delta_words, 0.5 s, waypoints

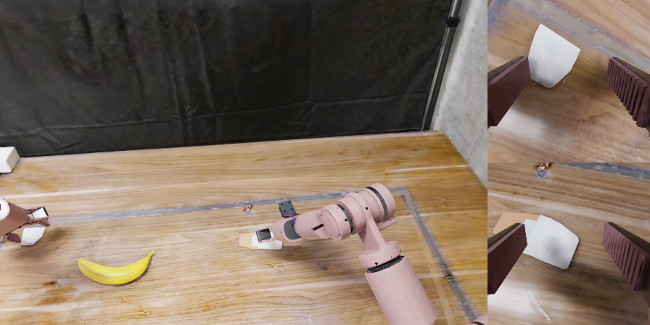R 62 719 600, -20 77 61, 95 0 32, 66. L -523 730 619, -5 85 53, 85 -23 47, 65. Camera 768, -2 65 76, 100 2 0

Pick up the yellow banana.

R right 0 tipaway 0 open 1 L right 102 up 18 near 62 tipnear 21 ccw 23 tipright 24 open 1
